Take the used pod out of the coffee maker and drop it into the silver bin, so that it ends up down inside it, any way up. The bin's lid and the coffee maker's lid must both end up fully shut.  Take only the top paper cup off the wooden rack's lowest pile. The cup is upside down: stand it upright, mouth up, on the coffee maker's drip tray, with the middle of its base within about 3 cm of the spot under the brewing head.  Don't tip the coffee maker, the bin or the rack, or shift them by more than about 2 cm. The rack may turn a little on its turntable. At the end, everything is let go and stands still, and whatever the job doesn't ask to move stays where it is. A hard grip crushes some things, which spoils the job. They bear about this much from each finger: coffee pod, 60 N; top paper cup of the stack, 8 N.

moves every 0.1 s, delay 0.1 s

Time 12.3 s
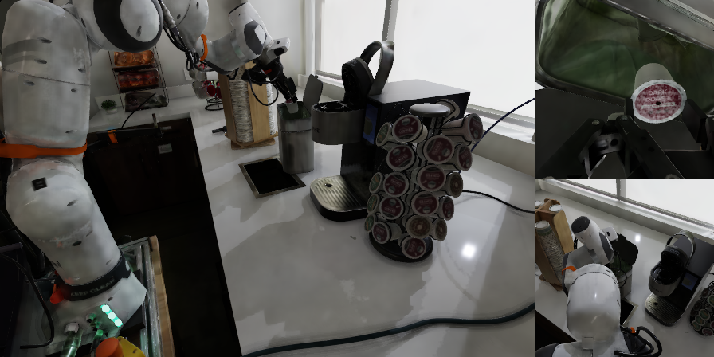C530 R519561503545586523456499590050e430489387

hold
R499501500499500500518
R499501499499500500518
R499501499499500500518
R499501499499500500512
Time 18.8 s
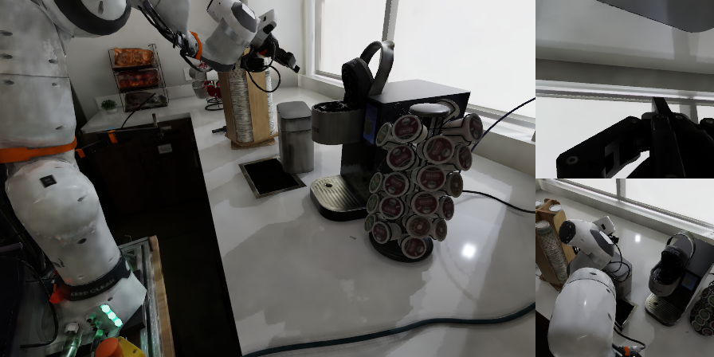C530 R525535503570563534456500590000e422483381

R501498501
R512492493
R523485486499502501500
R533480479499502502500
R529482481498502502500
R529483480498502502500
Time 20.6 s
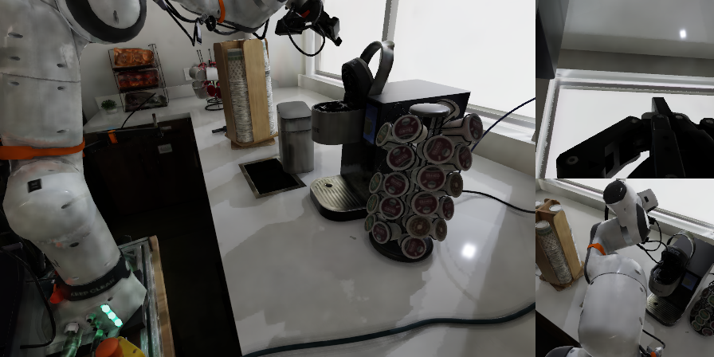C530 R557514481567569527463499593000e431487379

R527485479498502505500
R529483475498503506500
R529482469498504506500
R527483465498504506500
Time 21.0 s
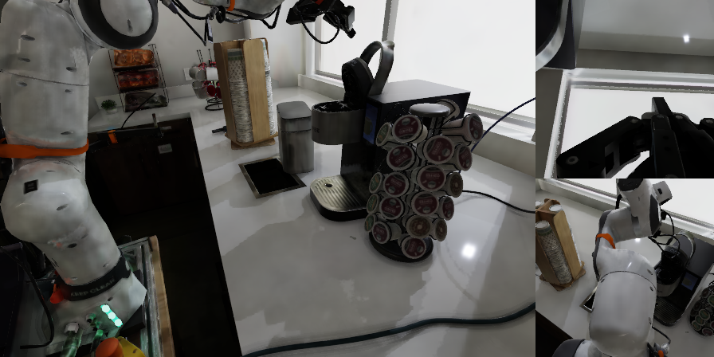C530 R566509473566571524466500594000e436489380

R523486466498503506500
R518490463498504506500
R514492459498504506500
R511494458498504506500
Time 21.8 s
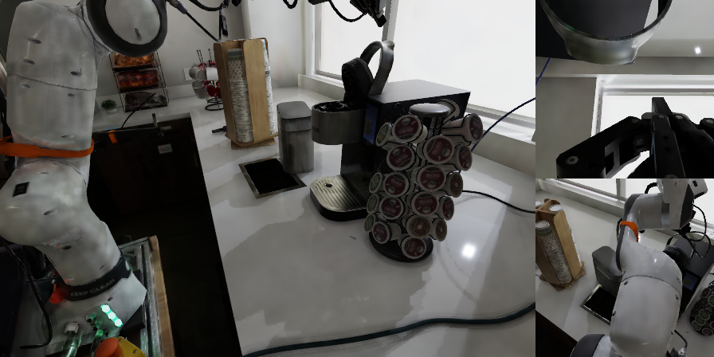C530 R578504450562577518473500596000e441492376

R504507458498504506500
R508517471498503505500
R511527482498502504500
R513534491499501503500
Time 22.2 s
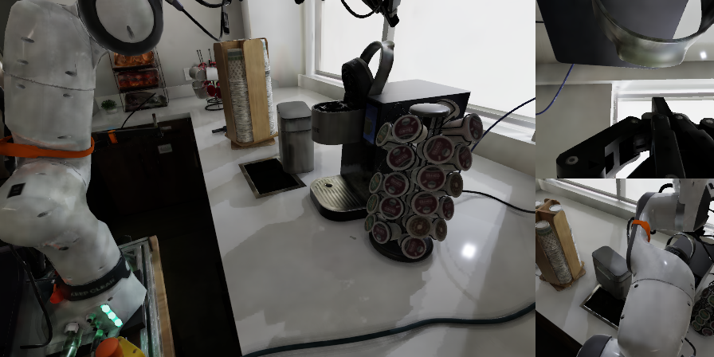C530 R581505440560579515477500597000e443491374

R515537495
R504528495
R492518493
R475505490
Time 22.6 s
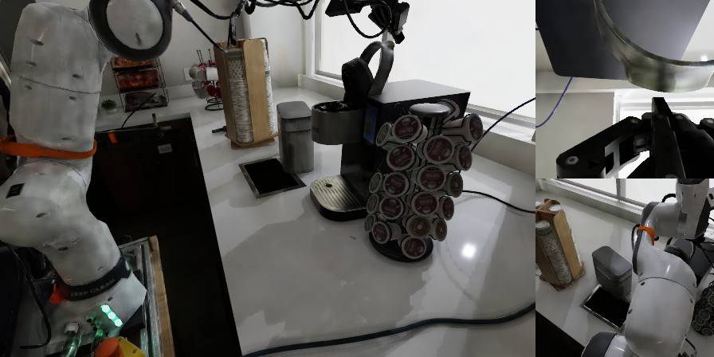C530 R585515439558580514477500597000e444493374

R461495488
R448490485
R439490484
R440494485500502502500
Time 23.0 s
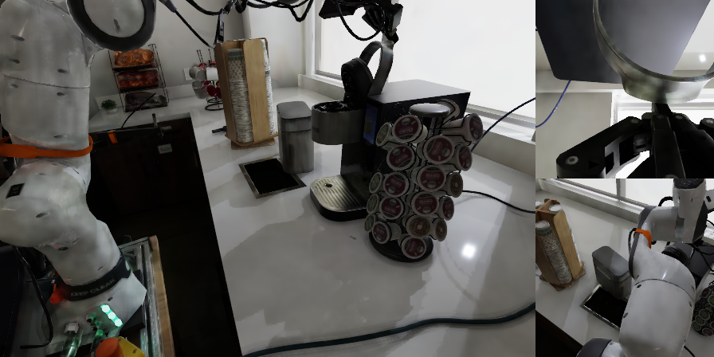C530 R580514439559579515475500597000e439488371

R436502484499503503500
R434508484499503503500
R437513485499503503500
R435520485499503503500
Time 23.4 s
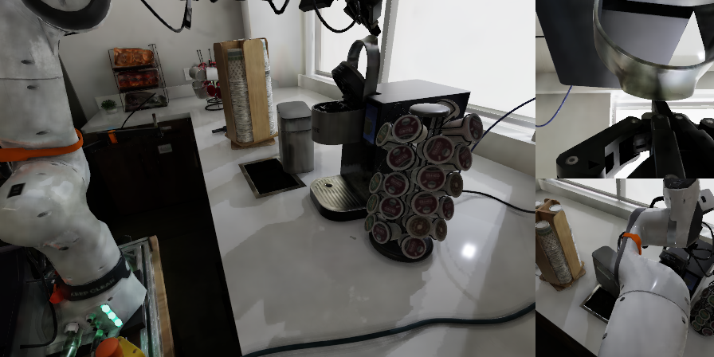C530 R567509437560579516475499597000e427481367

R435524484498502503500
R442524484498502502500
R443526484498502502500
R442527483498503501500
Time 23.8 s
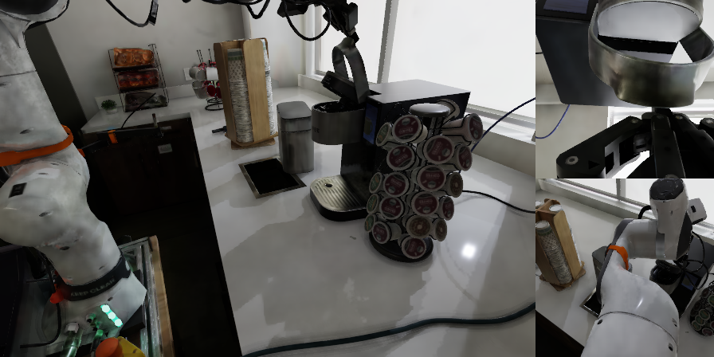C530 R554513436558580516475499597000e416476362

R453523485498503501500
R455524486498503500500
R458524486498503499500
R460526486498503499500
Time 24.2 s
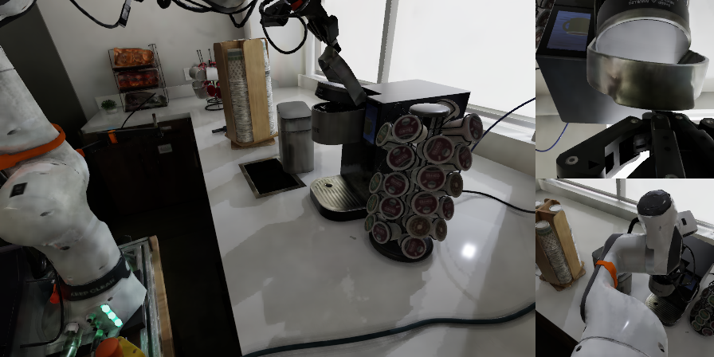C530 R543518434557581516475498597000e407474358

R461526486498502499500
R468521487498502499500
R475516488498502499500
R480504489498503499500
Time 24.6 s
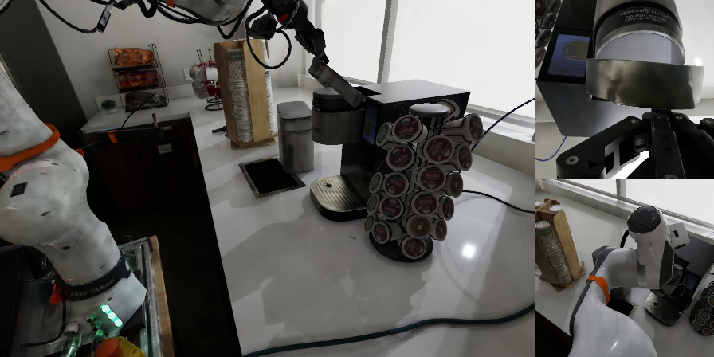C530 R536523433557581516475498597000e401473355

R483494490498503499500
R481478494498500498540
R478467496498498499540
R478469508498490499540
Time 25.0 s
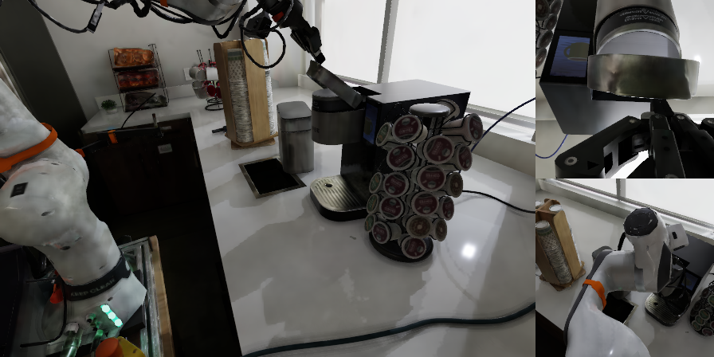C530 R533520433558580517475497597007e398473354

R480476519498483499540
R483485528498478499534
R487491532498476499525
R492496523499482499516
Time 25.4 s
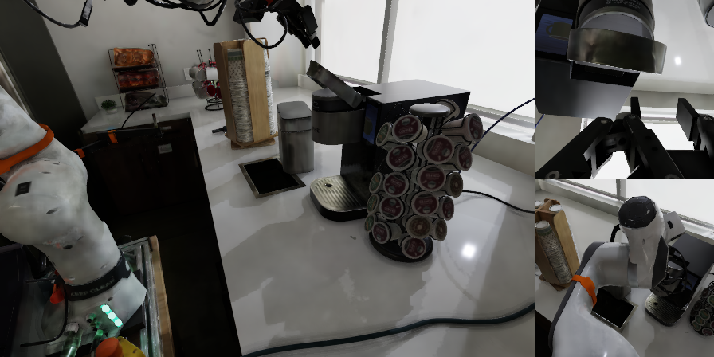C530 R528512439557578527459499591044e396473352

R496496523500483499507
R497496522500484499500
R497496523500484499500
R498497517499489499500
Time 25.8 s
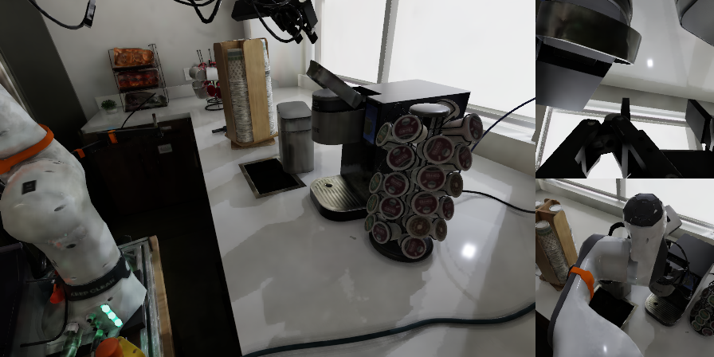C530 R527510446552577537443499582055e398473352

R498498516499490500500
R498498514500491500500
R498498513500491500500
R498498511500492500500
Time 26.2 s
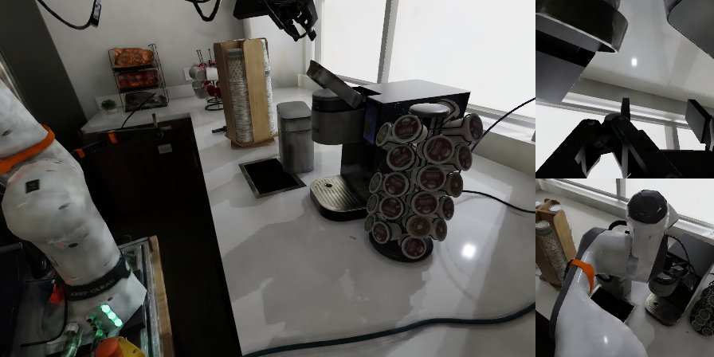C530 R526508451549576542435499576055e400473353

R498499511499493500500
R498499511499493500500
R498499511499493500500
R498500508499494501500
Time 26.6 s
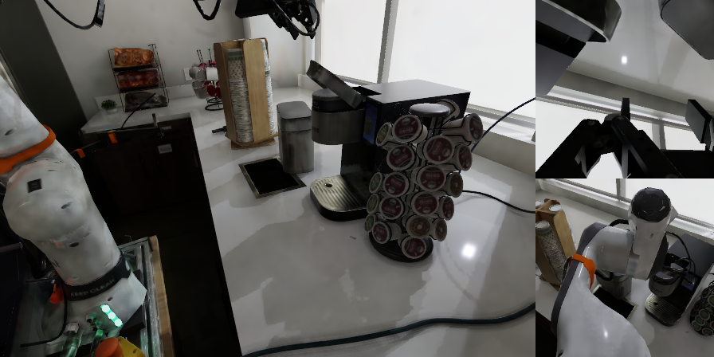C530 R526507454547576546430500571055e401473353

R498501505499496501500
R498502502
R497502501
R497502500
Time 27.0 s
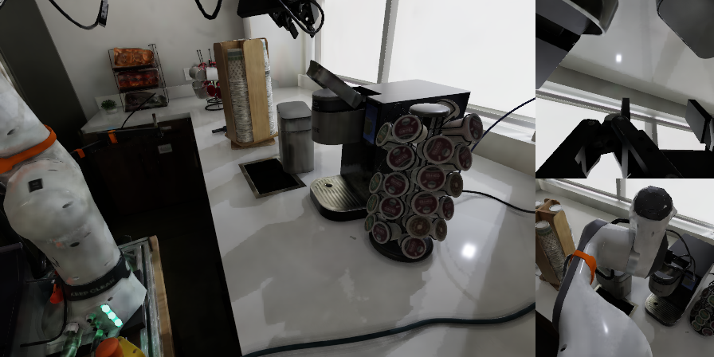C530 R526507456546575548427501568055e402473354

R497502500
R497502499
R497502499
R498501499
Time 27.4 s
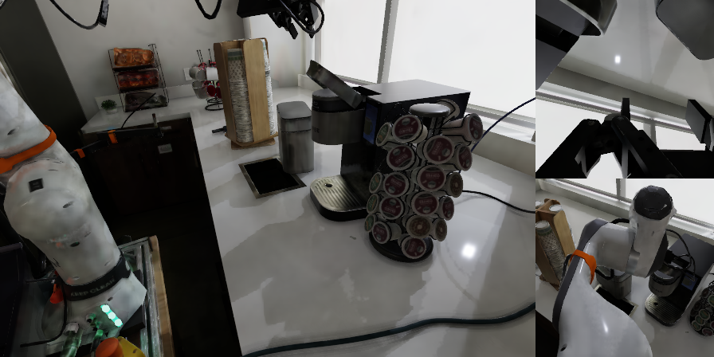C530 R526507456545576548427500568055e402473354

hold
hold
hold
hold
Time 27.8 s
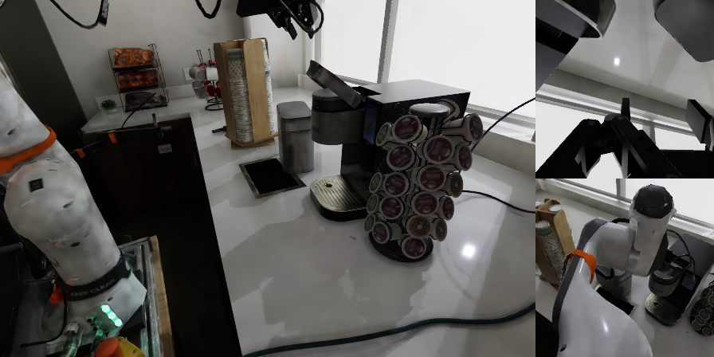C530 R525507456544576547426500568055e402473354

R500500501e500500500
R498500505501499500500e500500501
R495499511503497500500e501500501
R492497518504494500500e501500503
R490496525505491499500e502500504
R488494531507489498500e503501505
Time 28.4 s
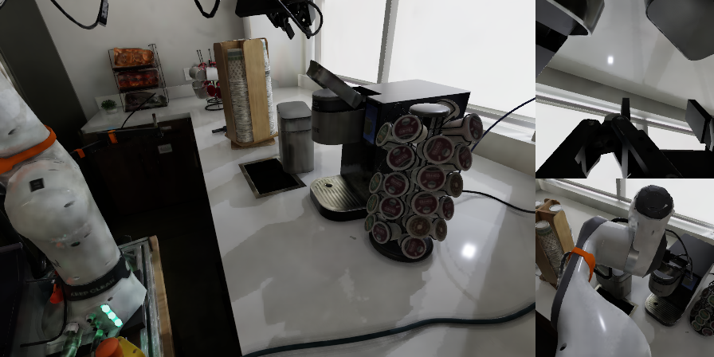C530 R523507459541576551424498565055e402473354

R486492537508488497500e504501507
R484490542510487496500e504501508
R483489546511486495500e504501509
R482487548512486495500e505501510
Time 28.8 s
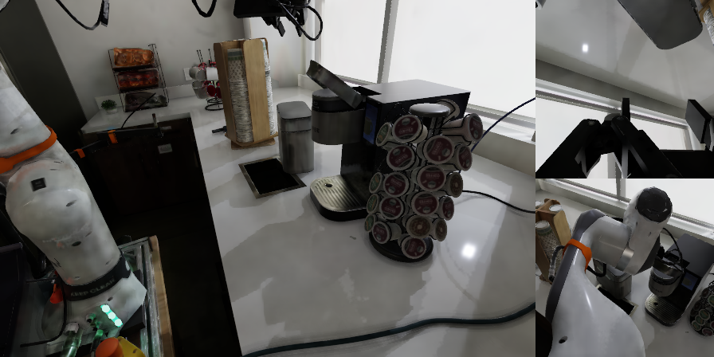C530 R517505469533571562415493553055e403474356

R481486549513486494500e505501511
R481485549515486493500e506502511
R480485549516487492500e506502512
R481485548517488492500e506502512
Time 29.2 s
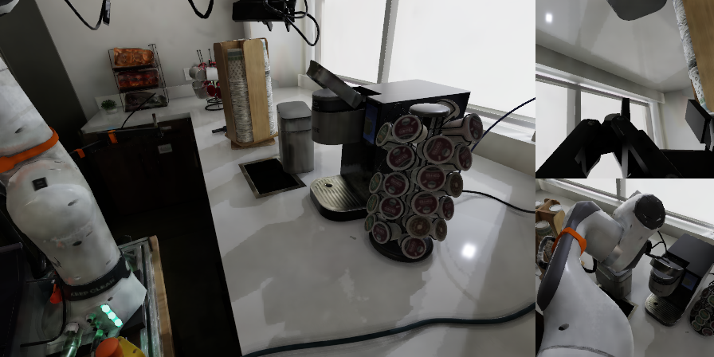C530 R509501484524560577407490536055e404474358

R481485546517489491500e506502513
R482486544517491491500e506502514
R483488542517493491500e506503514
R484490540516495491500e506503514
